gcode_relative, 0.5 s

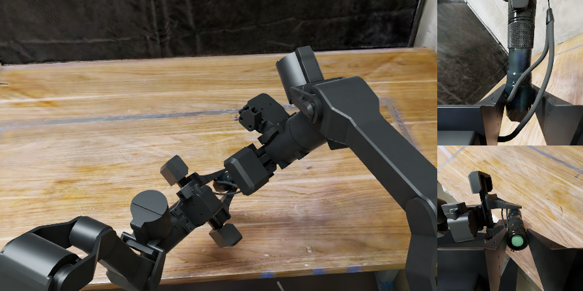R 375 -96 215, 34 45 -83, 66 -74 -13, 23. L 414 -59 140, 66 -75 6, -60 -57 -57, 26. Camera -122 0 768, 70 -6 -71, -8 -100 0

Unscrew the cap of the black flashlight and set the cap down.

T1 G91 G1 X-1.4 Y-1.5 Z-0.2 A-21.9 B-13.9 C40.1 S0.0
T2 G91 G1 X-0.2 Y-0.2 Z2.1 A-0.2 B-0.3 C0.0 S0.0
